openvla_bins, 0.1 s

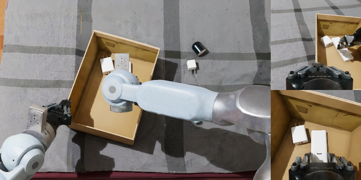R -36 -29 1290, 0 -8 100, 100 0 0, 45. L -197 31 1180, 23 -41 88, 96 26 -12, 3. Camera 1234, 0 -32 -95

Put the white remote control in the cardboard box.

128 128 128 128 128 127 142 128 128 128 128 128 128 0
